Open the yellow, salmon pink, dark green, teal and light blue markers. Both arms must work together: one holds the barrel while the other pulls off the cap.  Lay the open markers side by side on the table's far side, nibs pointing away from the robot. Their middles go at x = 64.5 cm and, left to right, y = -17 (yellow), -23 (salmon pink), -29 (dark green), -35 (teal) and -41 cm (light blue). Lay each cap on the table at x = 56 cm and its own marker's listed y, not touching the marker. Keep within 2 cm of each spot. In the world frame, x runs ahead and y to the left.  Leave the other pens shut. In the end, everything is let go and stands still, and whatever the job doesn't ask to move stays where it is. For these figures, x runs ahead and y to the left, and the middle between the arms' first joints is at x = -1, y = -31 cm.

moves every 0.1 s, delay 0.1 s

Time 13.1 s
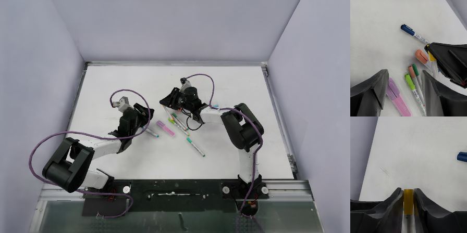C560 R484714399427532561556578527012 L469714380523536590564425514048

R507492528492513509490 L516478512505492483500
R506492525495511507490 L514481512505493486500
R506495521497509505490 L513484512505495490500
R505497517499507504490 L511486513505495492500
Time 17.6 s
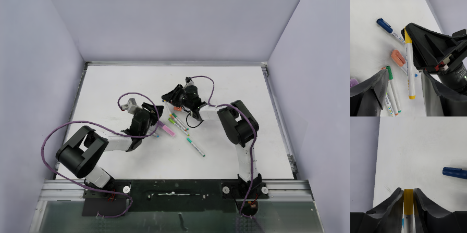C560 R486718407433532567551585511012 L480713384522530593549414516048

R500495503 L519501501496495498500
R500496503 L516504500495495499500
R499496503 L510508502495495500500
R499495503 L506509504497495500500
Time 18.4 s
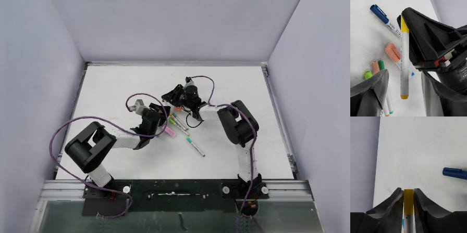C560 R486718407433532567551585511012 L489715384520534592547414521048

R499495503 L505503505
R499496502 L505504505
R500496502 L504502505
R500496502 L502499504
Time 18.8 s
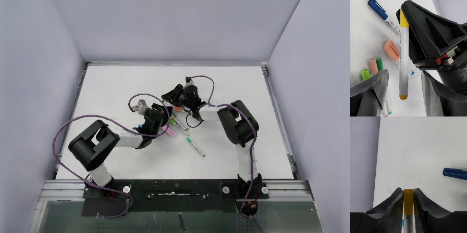C560 R486717408433531567551585511012 L491717384520535592547415522048

R500496502 L501496504
R500496502 L500496503
R499497502 L500496503
R500497502 L500496503
R500496502 L500496503
R500497502 L500496503
R500497502 L500497503
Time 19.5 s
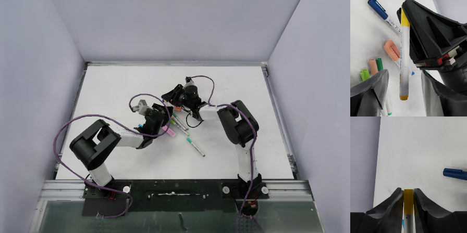C560 R486717408433531568551585512012 L492717385519535592547414522048

R500496502 L500498502
R500497502 L500498502
R500496502 L500498502
R500497502 L500498502
R500497502 L500498502
R500497502 L500498502
R500497502
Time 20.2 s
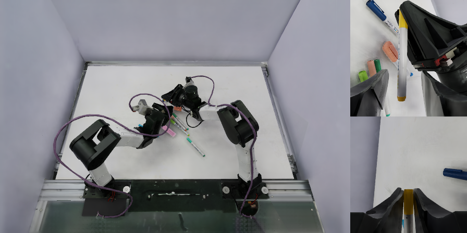C560 R486717408433531568551585512012 L492716385519534592546414522048

R500497502
R500497502
R500497502
R500498501
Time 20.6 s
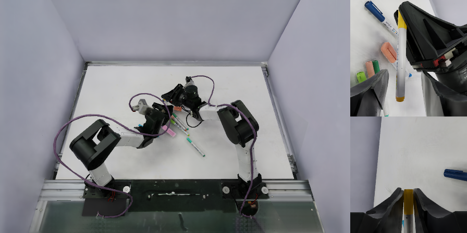C560 R486717408433531568551585512012 L492716385518533592546414522048

hold
hold
hold
hold
hold
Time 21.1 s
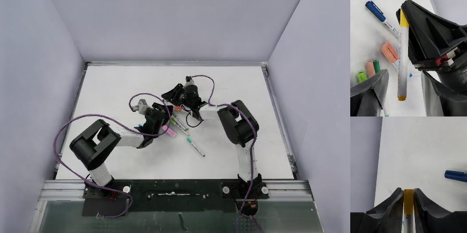C560 R486716408433530568551585512012 L492716385518534592546414522048

hold
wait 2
L500500500500500500460
R500501499 L500500500500500500460
L500500500500500500464
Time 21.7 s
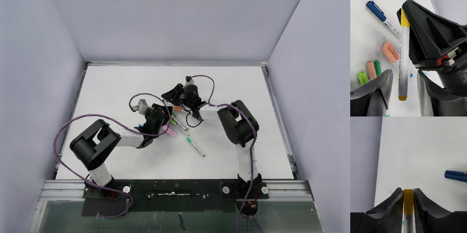C560 R486716408433530568551585512012 L492716385518534592546414522024

L500500500500500500489
L500500500500500500490
L500500500500500500490
R499501504
R498501508
R493501521
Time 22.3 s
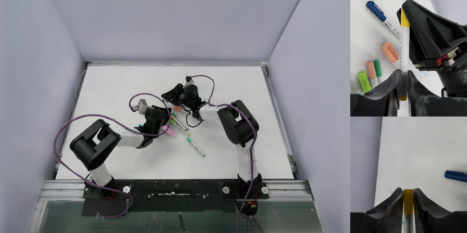C560 R486716408433530568551585512012 L492716385518534592546414522011

R490502533
R490503545 L503500498
R495505553500504498490 L507502494499504499490
R505505549501508497490 L515502489499508499490
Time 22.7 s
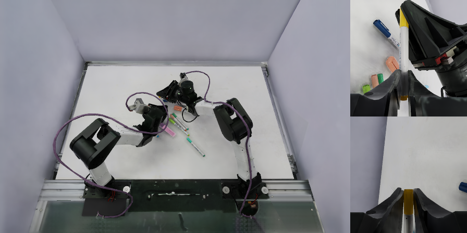C560 R479716413427529562547587515012 L486715389509532594545414525011

R511505547501509496490 L519503486498510498490
R504505530499504496490 L508502493499505499490
R494506517501500494490 L499502498
R490511507502497491490 L497501499499502501490
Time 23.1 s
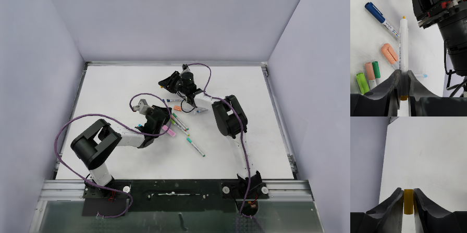C560 R481714429433526569548587513012 L492716386517533593546414522011

R490516499504495484490 L491501501499503505490
R487514498508494480490 L485500504498504510490
R483511497512492476490 L474499509498506517490
R481511495513491474490 L467495513498508522490
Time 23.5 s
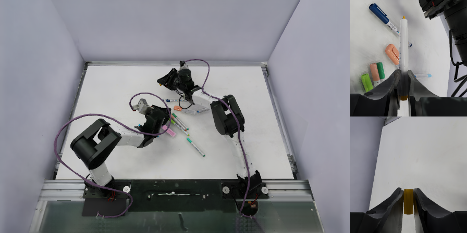C560 R480715433434528570556580520012 L490718386516536592551417524011

R481513494514491473490 L465489515498510525490
R483516495514491472490 L467486515499512526490
R485518496514492471490 L468488513498513528490
R485518497514492471490 L467492511497513529490
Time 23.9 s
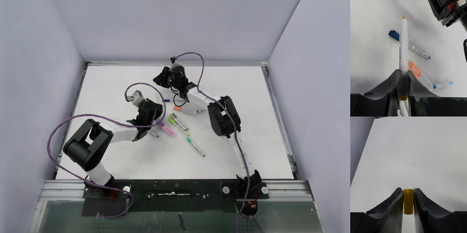C560 R474713433435530570569563536012 L479717392512542590568431523011

R486517496514492471490 L466494511496513530490
R486516496514492471490 L465492511497513529490
R486515496514492470490 L464491512497513529490
R486515496514492470490 L464490512497513529490
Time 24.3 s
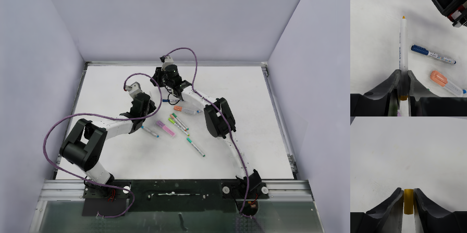C560 R469714435438533571578540549012 L469717396508549587586453519011

R487515495513492471490 L464489513498513529490
R489517495512492471490 L464489513498513529490
R492521494509493475490 L466492512497512528490
R495525494507494479490 L467495511497512526490
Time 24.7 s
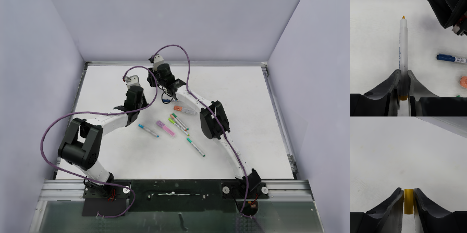C560 R464714436441535573580514558012 L458715401502553585597477512011

R498524492503496485490 L478497507497509519490
R498527493501497489490 L485505504497507514490
R498525493500498493490 L490508502498506509490
R497525493499498495490 L492507503499505507490
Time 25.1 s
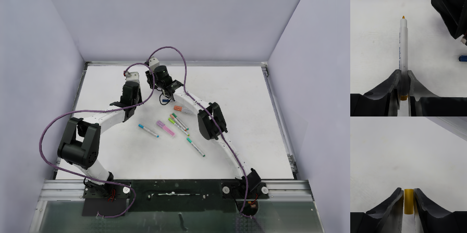C560 R464718436444538573580501560012 L452714403498555584600495505011

R496527492499498496490 L493506503500503504490
R496528492499498496490 L495506503500502502490
R496528492498498496490 L497506503
R495527492498498496490 L497506503
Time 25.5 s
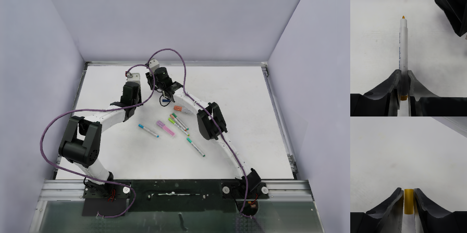C560 R465721436444539573580500560012 L451716403498557582600500503011

R495524492498498497490 L497505503
R495522492499498497490 L497504503
R495521492499498497490 L497506502
R496520491499498497490 L497506502
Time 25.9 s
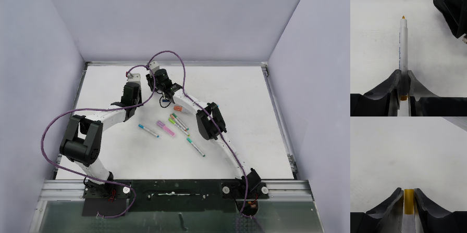C560 R464724436444539573580500560012 L451717404498557582600500503011

R496519491499498497490 L497506501
R496518491498498496490 L496505500
R495514491498498497490 L496505499
R495512492499498497490 L496505499
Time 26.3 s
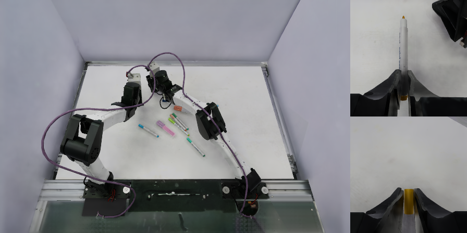C560 R465726436444539573580500560012 L451718404498556583600500503011

R495512492499498497490 L496505499
R495512492499498497490 L496505499
R495512492499498497490 L496505499
R495512492499498497490 L496505499
R496511492499498497490 L497504499
R497511494498498498490
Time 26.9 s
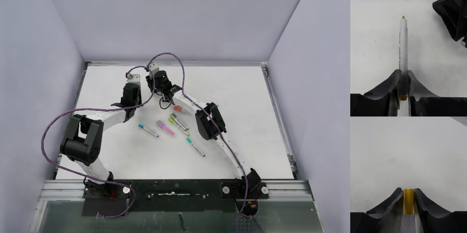C560 R464727435444539573579499561012 L450719404498556583600500503011

R500508496
R502505499
R502503499
R502503499
